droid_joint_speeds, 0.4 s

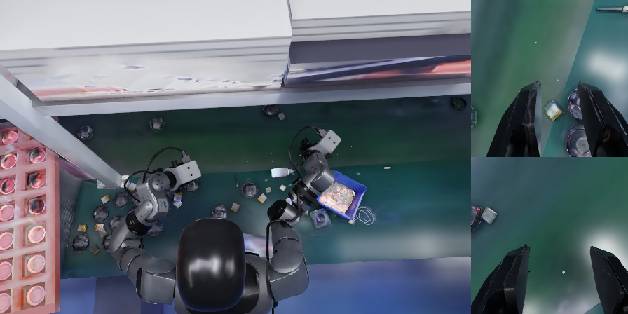R joints -58 -7 -57 5 4 82 -11, 390 -287 68, 67 -17 -72, -58 -73 -37, 48. L joints -40 47 -20 -36 18 68 -70, 306 94 116, 48 -47 -74, -88 -33 -35, 29. Camera 6 -29 1000, 36 -1 -93, -4 -100 0

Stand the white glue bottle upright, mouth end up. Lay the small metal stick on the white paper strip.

[-0.64, 0.05, -0.77, 0.48, -0.29, -0.15, -0.80, 0.40, -0.53, -0.02, -0.62, 0.40, 0.02, -0.44, -0.19, 0.64]
